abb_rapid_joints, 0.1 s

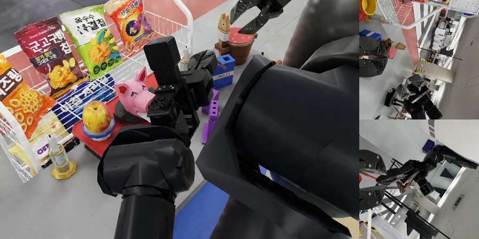R joints -41 -91 72 -110 -41 -56 41, 290 -164 367, 3 99 -11, 84 3 54, 22. L joints -5 47 -35 -140 58 23 -6, 315 -88 320, 34 -94 -8, -88 -35 31, 3. Camera -13 426 726, 44 -55 -71, -78 -62 0
T_ROB_R: MoveAbsJ [-41.4,-90.9,72.3,-110.0,-41.4,-55.8,40.9], vmax, fine, tool0;
T_ROB_R: g_MoveTo 21.5;
T_ROB_L: MoveAbsJ [-4.8,47.3,-35.4,-140.1,58.2,23.1,-5.8], vmax, fine, tool0;
T_ROB_L: g_MoveTo 3.4;

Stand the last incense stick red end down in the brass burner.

T_ROB_R: MoveAbsJ [-41.4,-91.1,72.3,-110.1,-41.2,-55.7,40.8], vmax, fine, tool0;
T_ROB_R: g_MoveTo 22.3;
T_ROB_L: MoveAbsJ [7.9,46.8,-32.6,-131.4,55.4,4.1,-21.8], vmax, fine, tool0;
T_ROB_L: g_MoveTo 0.0;
